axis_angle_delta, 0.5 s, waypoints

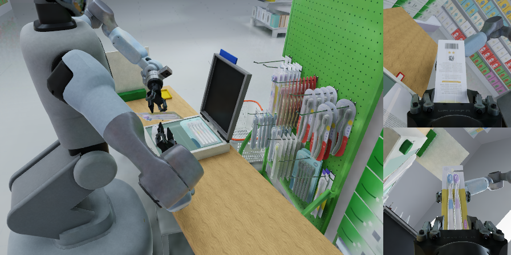R 281 -44 639, 26 93 27, -67 -3 74, 44. L 287 43 646, -29 -91 -30, -67 -3 74, 62. Camera -36 -909 1229, 38 75 -54, 89 -45 0

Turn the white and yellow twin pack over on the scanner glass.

right position: 1.3 4.9 1.1; gripper: 4.5
left position: 0.0 0.0 0.0; gripper: 2.1
